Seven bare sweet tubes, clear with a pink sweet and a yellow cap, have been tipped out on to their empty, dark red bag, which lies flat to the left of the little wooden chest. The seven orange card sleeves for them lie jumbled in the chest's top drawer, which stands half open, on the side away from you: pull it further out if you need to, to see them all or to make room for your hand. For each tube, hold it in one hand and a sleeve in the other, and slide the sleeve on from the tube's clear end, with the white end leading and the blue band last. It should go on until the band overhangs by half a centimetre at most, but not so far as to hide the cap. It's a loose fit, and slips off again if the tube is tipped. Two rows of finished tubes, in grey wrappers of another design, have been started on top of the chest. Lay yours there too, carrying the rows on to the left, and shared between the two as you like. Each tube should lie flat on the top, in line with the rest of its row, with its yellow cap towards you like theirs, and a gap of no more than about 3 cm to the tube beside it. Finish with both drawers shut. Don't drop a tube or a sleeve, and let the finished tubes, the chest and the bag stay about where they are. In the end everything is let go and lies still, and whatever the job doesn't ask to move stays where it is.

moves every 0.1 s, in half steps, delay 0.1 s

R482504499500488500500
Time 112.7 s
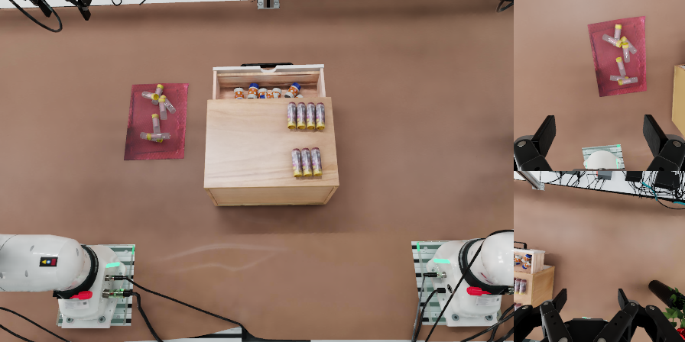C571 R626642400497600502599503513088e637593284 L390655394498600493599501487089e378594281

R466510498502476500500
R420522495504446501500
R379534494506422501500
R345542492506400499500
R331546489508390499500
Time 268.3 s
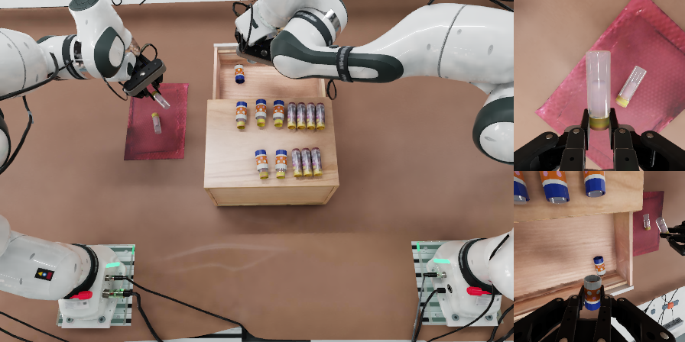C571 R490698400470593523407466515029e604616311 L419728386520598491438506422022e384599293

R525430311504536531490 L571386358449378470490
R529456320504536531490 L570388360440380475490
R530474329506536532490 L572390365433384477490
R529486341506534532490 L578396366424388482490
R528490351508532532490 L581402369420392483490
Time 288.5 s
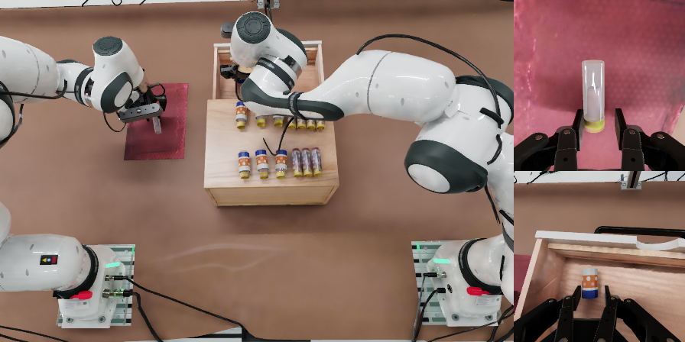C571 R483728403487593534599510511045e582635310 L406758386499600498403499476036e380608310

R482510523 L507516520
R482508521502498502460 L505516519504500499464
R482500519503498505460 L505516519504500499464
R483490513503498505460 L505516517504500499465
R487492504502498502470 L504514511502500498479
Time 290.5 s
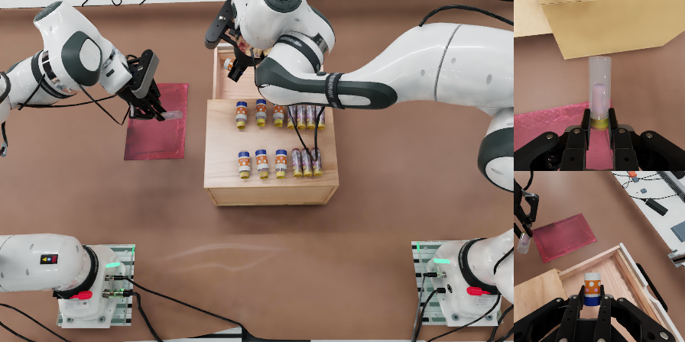C571 R482694385465591524530486594028e600612303 L432709358545587480499478402021e382592269

R568472376538380491490 L594394365406382479490
R563486400530416493490 L565426402434420484490
R555496400531422498490 L568432405428424485490
R549504422525448498490 L551454432452448487490
R540506416526440503490 L568446417433438486490
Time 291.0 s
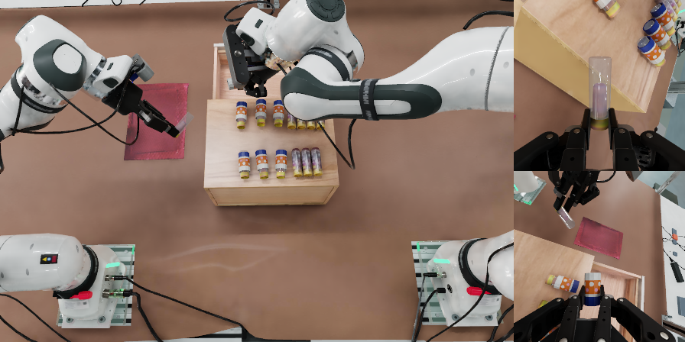C571 R484689371451586515471467590028e611603297 L445695339565571472546434440021e382592254

R542508428522452500490 L554456439454456487490
R535508419528446505490 L571450422435448488490
R535510429526458505490 L556460441453462489490
R533512421527452507490 L571454424435452490490
R536516427526460505490 L555462443453464491490
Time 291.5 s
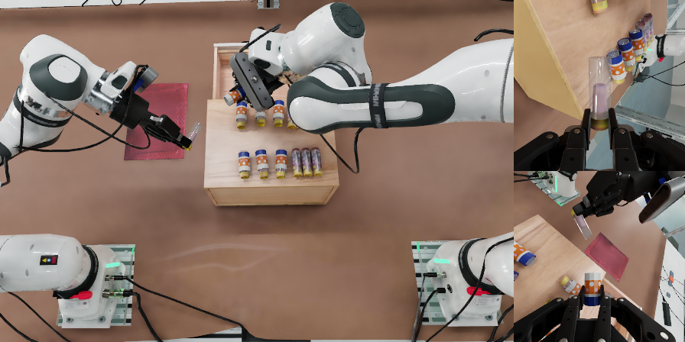C571 R481688361439579508447452570028e615600294 L455689329575557467555418485021e383592249

R530518426529458509490 L563466443453466491490
R522522425530456512490 L571468448453468491490
R521526433529462509490 L576478461463474491490
R521528443525468507490 L574488475477482492490
R524530458518480501490 L560494493491488492490
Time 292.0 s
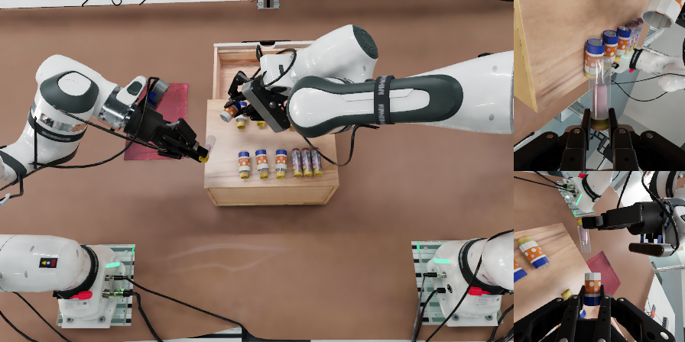C571 R479687351427569501439435545028e617599293 L467687320581546465555418519021e383593246

R525532466513488498490 L550500505499492494490
R525534474507494495490 L537500509501492494490
R525534476505498493490 L530498512501494492490
R526534478503500492490 L526492511501494492490
R526534480503500492490 L524490513501494492490
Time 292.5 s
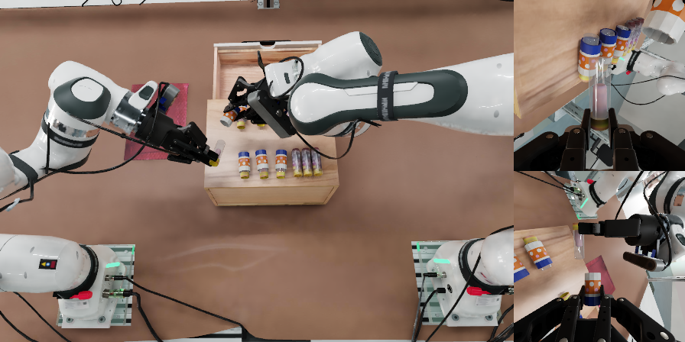C571 R478686349425567500439431539028e619599293 L471688319581546465555419521021e383593247

R526536478504500491490 L524490511501494492490
R526536478504500491490 L523488510501494492490
R524532482503500492490 L523488510501496492490
R519520487503500494490 L517492507501496492490
R514506492 L511494506503498494490
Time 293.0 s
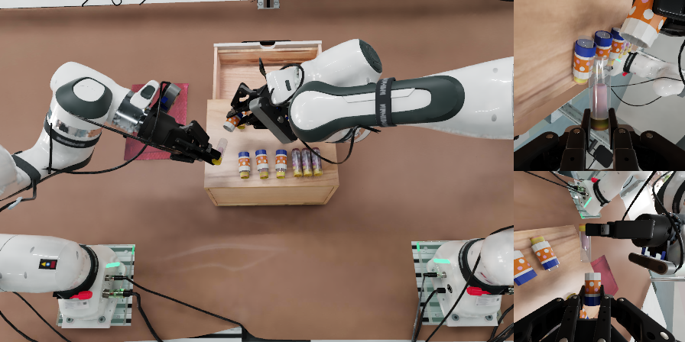C571 R480691347427569500437433538028e619598293 L473687320583545467553418522021e383593247

R510496500 L505498505
R508492503
R506492501
R504494499
R503498496
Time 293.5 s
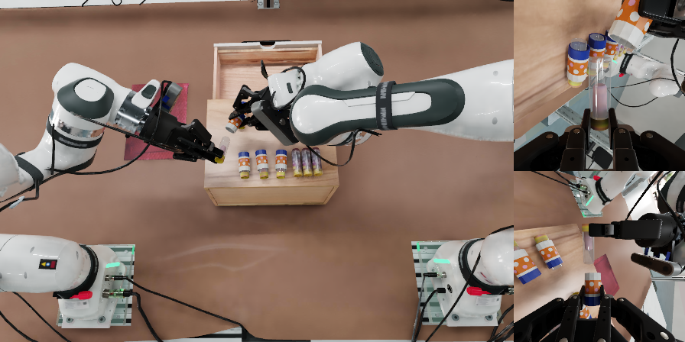C571 R481691347428569501437433538028e619598292 L474687321584544468551417521021e384593247

R503500496
R501502496
hold
hold
hold
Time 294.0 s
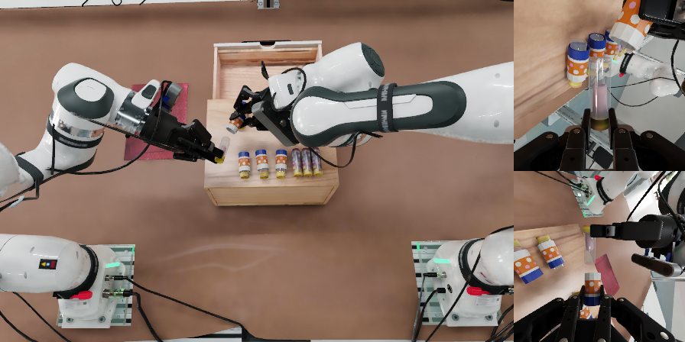C571 R482691346428569501436433537028e619598291 L474687321584544468551417521021e384593247

hold
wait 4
L499500504502504498490
L500498510507506497490
L503496515509508496490
L503498515509510496490
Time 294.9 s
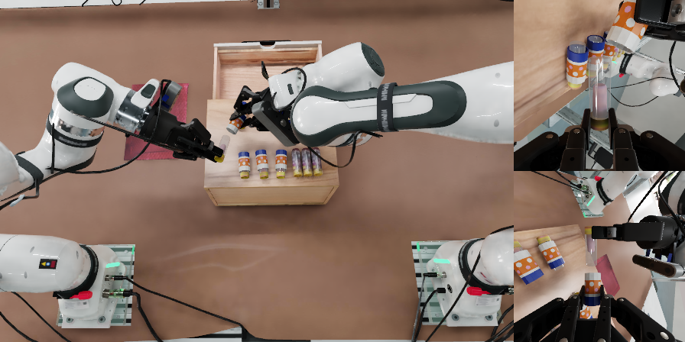C571 R482691346428569501436433538028e619598291 L474686322584543468550415518021e384592249

L505500515507508497490
L505502515502506500490
L505502515
L504504513
L504506513
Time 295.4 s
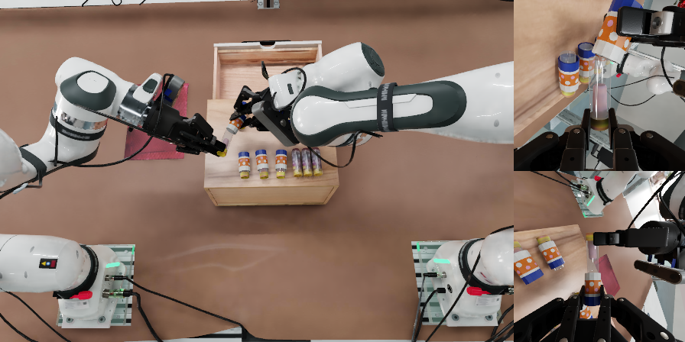C571 R482691346428569501436433538028e619598291 L476685325585541468548414516021e384592252

L503506515
R496498497 L505508517501504504490
R496496497 L505508519501504504490
R495498495 L507508520501504506490
R495498495 L505508519501504506490
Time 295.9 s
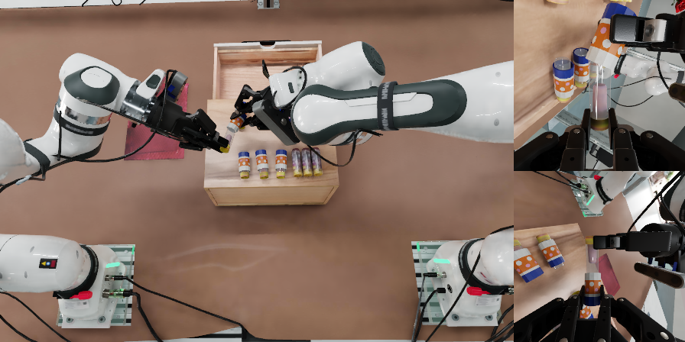C571 R482691347428569501436433538028e619598291 L477685327585541467547413516021e384592255

R493496493 L507504518503504507490
R492496488 L511502516503502507490
R492496488 L514498515503502507490
R490496486 L516494513503502507490
R489496484 L516492511505506505490
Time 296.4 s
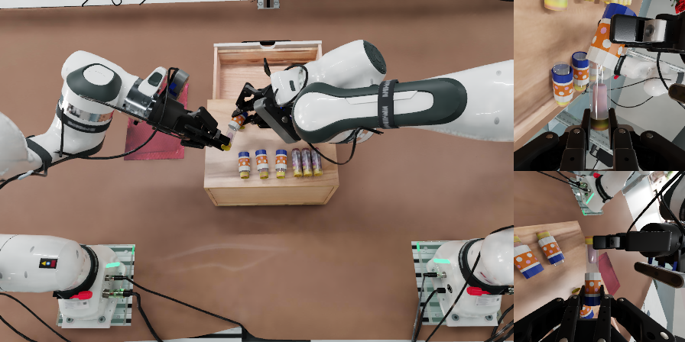C571 R483691349428569502437433539028e619598291 L478685328585541467548413515021e384592257

R489496482 L517488507506508503490
R487498481 L515492507513514498490
R488498479 L511496506517520495490
R488500479 L509500508520526491490
R488500479 L504502509520528489490
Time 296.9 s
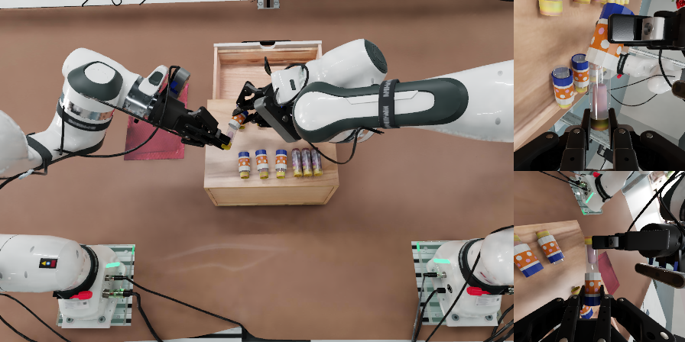C571 R483690349428569502437433539028e619598291 L478686329584543466547412506021e384592259

R488500479 L504502511518528489490
R488500479 L502502511516526489490
R488500479 L502502513514524490490
R487500481 L500504512514524490490
R487500481 L498502510509520494490
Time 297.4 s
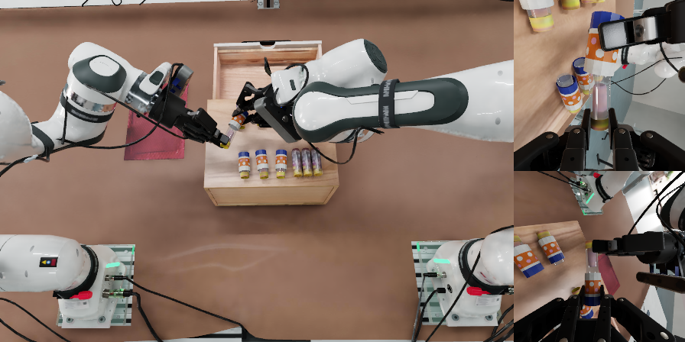C571 R483691349428570502436433539028e619598291 L477688331582541461541409490021e385592265

R487498483 L496502509509520496490
R488498486 L494502509507520495490
R490498490 L490504508507520497490
R494500497 L490504508504518499490
R499502506 L490506508504516501490
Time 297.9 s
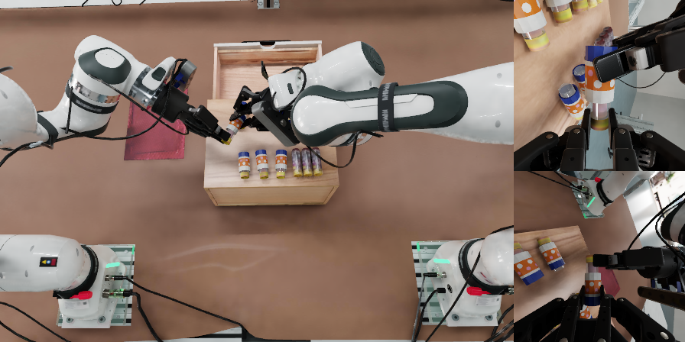C571 R481690345428569500436433537028e619598291 L478688334581540457536408482021e385592272

R502502511 L491506506502514500490
R502502511 L491506506502512502490
R502502511 L493506507499512504490
R501502508 L493504507499510504490
R499502504 L491504504499510504490
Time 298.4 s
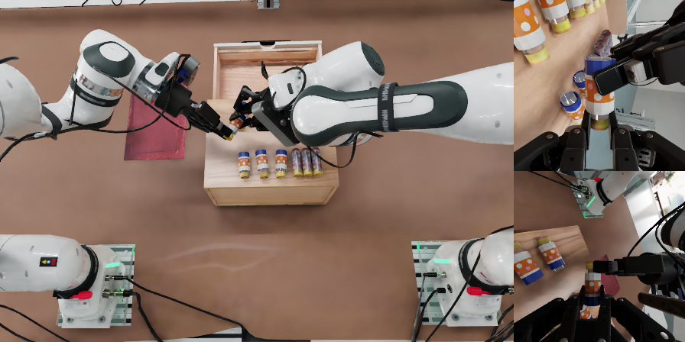C571 R482690346428569501436433538028e619598291 L479689337580540456534408479021e385593276

L492504501499508504490
R496502497 L490504498499508504490
R495502495 L489504496499508504490
R495502495 L489504496499508504490
R495502495 L489504496499508504490
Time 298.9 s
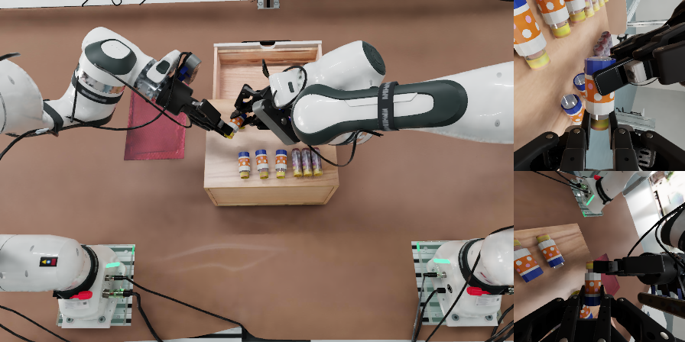C571 R482690347428569501436433538028e619598291 L479689337580540455534408479021e385593278

R497502495 L491504496499506504490
L492504499
L496504499
L496502499
hold
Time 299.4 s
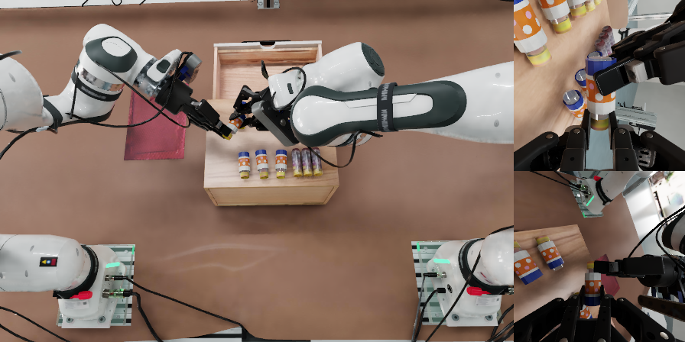C571 R482691346428569501436433538028e619598291 L478689337578540452534408478021e384594279

hold
hold
L498500500500498502514
L498500500500498502514
L489494506500498502514
